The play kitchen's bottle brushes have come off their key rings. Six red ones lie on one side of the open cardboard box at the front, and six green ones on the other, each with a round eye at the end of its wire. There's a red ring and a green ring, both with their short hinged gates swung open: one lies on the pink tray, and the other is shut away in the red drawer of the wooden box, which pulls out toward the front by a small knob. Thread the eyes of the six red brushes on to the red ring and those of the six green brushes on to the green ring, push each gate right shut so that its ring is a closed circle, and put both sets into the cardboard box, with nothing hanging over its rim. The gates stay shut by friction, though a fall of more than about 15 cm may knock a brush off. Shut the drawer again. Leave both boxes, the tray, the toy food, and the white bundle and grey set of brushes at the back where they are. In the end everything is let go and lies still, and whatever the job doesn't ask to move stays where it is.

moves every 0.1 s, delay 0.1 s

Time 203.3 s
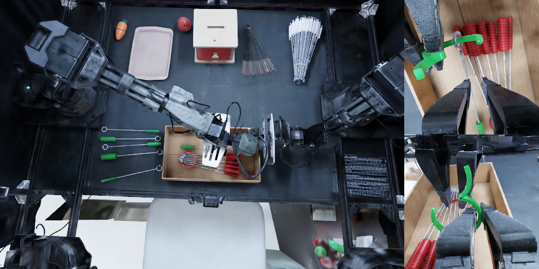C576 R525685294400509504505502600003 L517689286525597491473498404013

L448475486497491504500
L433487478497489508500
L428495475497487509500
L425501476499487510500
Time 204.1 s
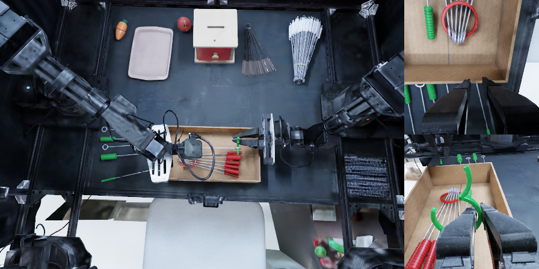C576 R525685294400509504505502600003 L473686276507600494507494400013

L446539486505487508500
L467540492503492505500
L482537497503497503500
L492522501
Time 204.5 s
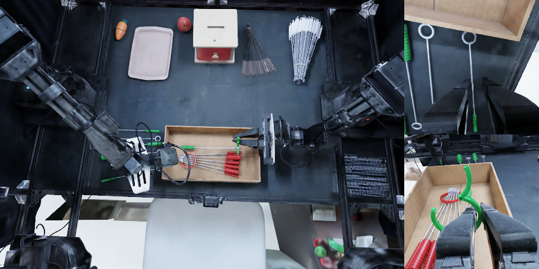C576 R525685294400509504505502600003 L457697272500600498521498402013

L494512502
L495506501
L495505501
L495505501
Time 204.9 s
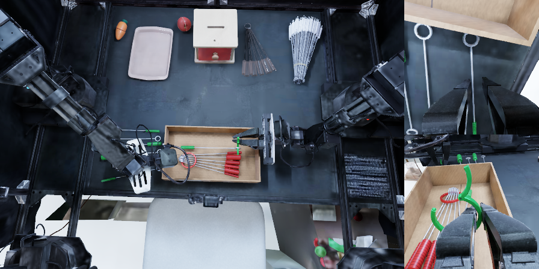C576 R525685294400509504505502600003 L457700272500600499522499402013

L495504502
L496503501
L498502501
hold
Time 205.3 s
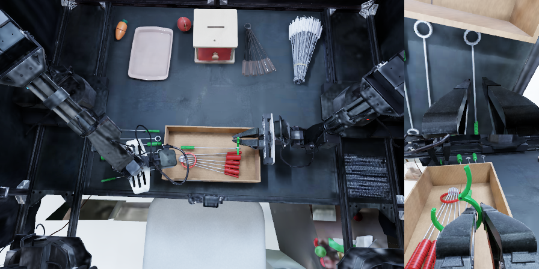C576 R525685294400509504505502600003 L456701272499600500521500402013

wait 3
L497507500
L495514499
L496515499
L499512499
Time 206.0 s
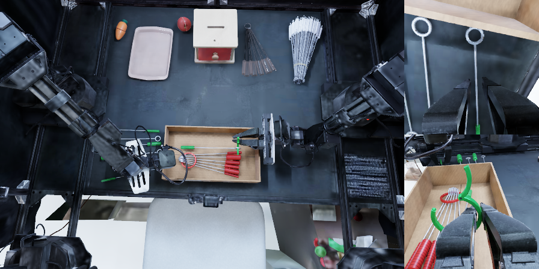C576 R525685294400509504505502600003 L454705272499600501521501402013

L500511500
L501510500
L501506500
L501503500
